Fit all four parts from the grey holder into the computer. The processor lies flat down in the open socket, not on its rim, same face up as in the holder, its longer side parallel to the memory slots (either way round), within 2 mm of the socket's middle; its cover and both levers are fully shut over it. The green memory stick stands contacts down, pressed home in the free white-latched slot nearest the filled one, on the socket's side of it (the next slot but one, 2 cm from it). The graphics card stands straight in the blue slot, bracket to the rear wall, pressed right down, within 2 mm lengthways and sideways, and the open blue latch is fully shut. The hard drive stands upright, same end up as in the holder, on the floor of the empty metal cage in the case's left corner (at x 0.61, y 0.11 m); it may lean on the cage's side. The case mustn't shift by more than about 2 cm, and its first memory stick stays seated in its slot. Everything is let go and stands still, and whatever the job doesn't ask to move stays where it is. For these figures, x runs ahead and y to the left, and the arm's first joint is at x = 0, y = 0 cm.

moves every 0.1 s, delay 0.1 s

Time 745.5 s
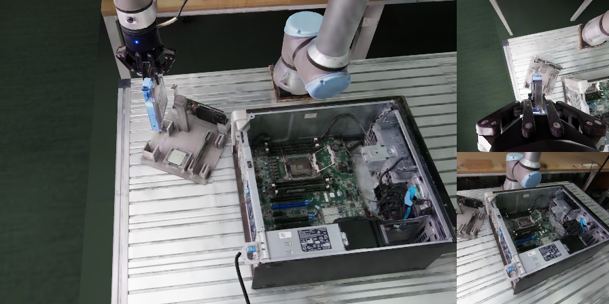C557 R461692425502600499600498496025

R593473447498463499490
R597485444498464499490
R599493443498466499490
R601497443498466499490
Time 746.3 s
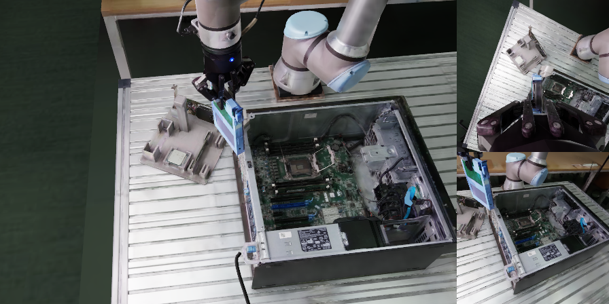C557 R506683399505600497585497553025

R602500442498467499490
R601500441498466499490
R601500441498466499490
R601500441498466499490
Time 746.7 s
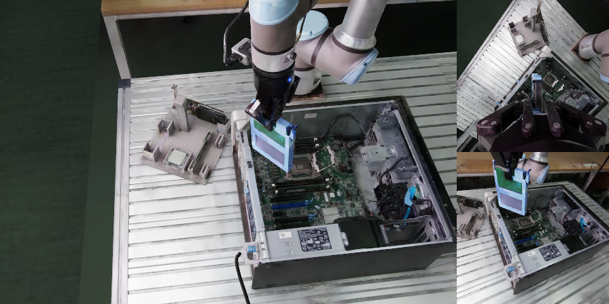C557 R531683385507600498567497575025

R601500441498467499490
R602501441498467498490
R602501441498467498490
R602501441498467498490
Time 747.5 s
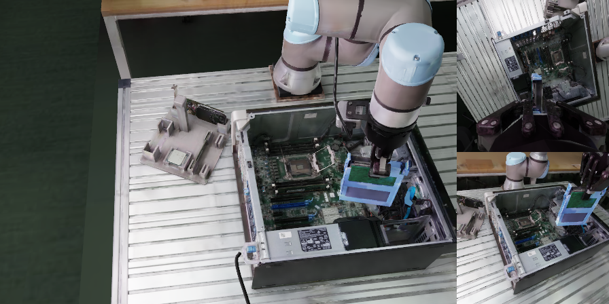C557 R579683357511599500519498598025

R575512457498474499490
R558518466498474499490
R538516478498480499490
R523512486499487499490
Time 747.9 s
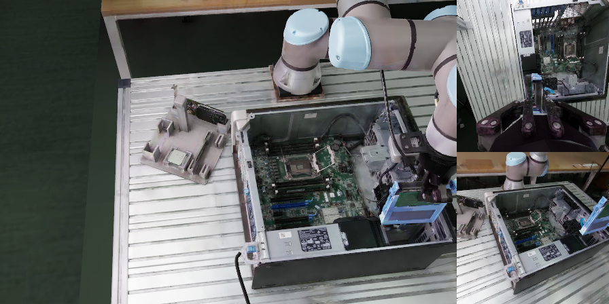C557 R598686346511599501497499600025

R512508492499493499490
R506504496499496500490
R503502497
R502501498
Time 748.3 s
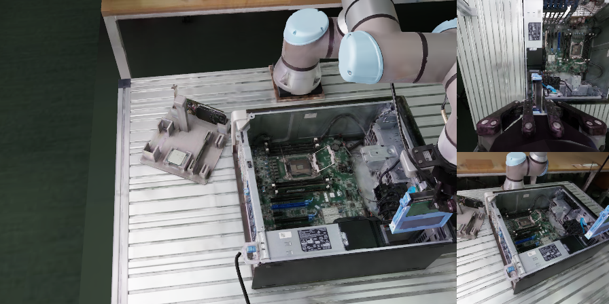C557 R602688344512599501489500599025

hold
hold
hold
hold
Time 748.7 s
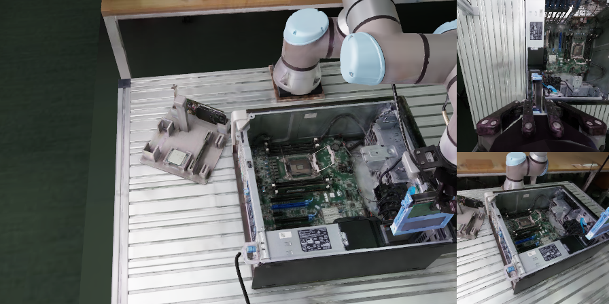C557 R602688344511599501488501599025

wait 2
R499507500
R499513499501501499490
R499517499
R499519499
R499517499
R499515500
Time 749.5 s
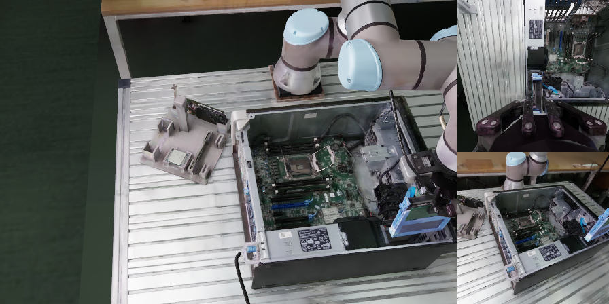C557 R602691343512599501488500599025

R498511500
R497508500
R496506499500500501490
R496504499
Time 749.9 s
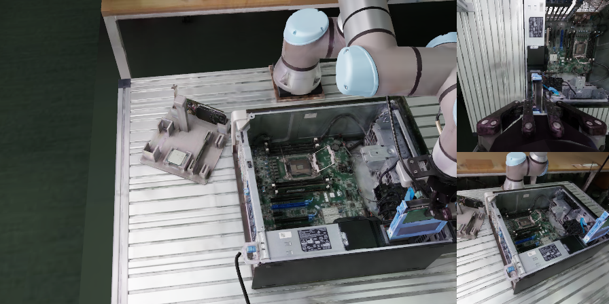C557 R602694343512599501489500599025

R498505499500500502490
R500505500500500503490
R502507500500500504490
R504509501499500505490
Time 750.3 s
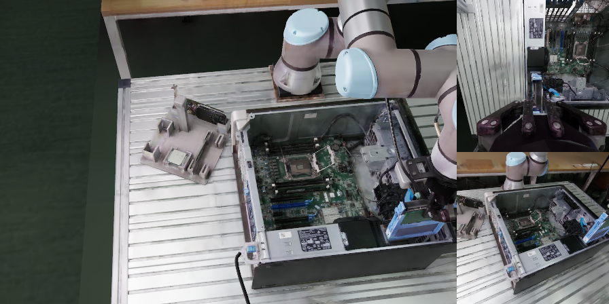C557 R601695343511599501489500599025

R506514501499500506490
R508517501499500507490
R509525501499500507490
R510530501499500507490
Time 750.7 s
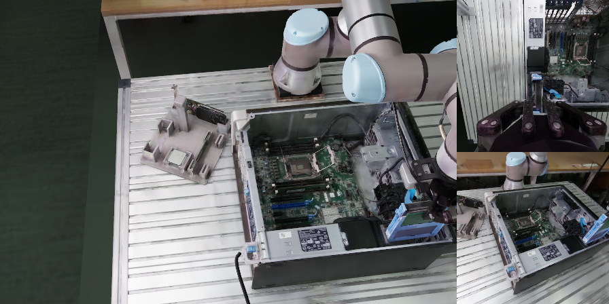C557 R603699343505600500489500599025

R508539501499499506490
R506546501500499504490
R504557501
R503566501
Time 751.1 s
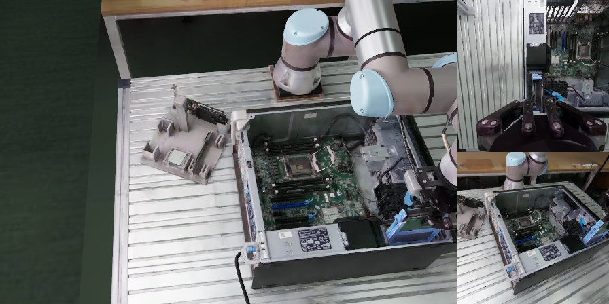C557 R605707344501600500488500599025

R502564501
R501559501
R500546501
R500536501
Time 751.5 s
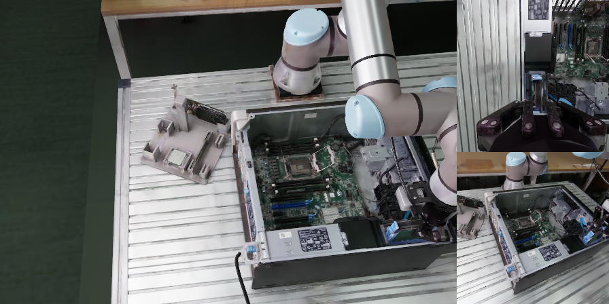C557 R605722344500600500488500599025

R500523500
R500514500
R500508500
R500504500
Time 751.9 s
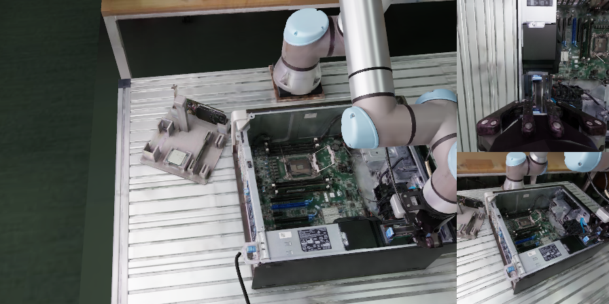C557 R605729344500600500488500599025

R500502500
hold
hold
R500499500500500500514
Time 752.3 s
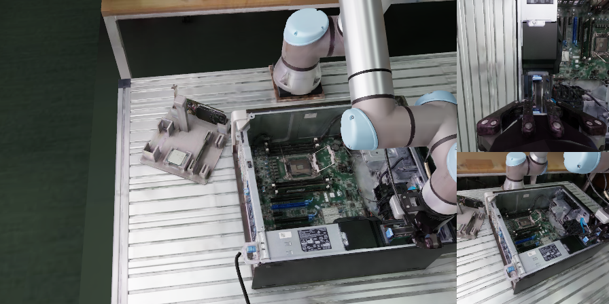C557 R605729344500600500488500599025

R500499500500500500508
R500499500500500500508
R500499500500500500508
hold
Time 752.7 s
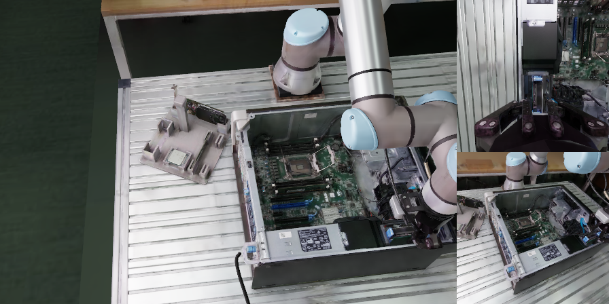C557 R605729344500600500488500599033

hold
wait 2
R500486500
R500472500
R497458502499502500500
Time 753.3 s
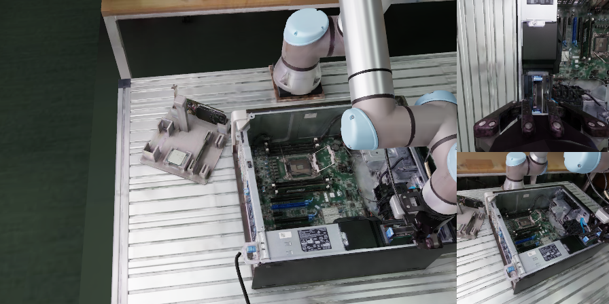C557 R605729344500600500488500599033

R493449504499503500500
R471456515500506500500
R449466526500508500500
R428478537500508500500
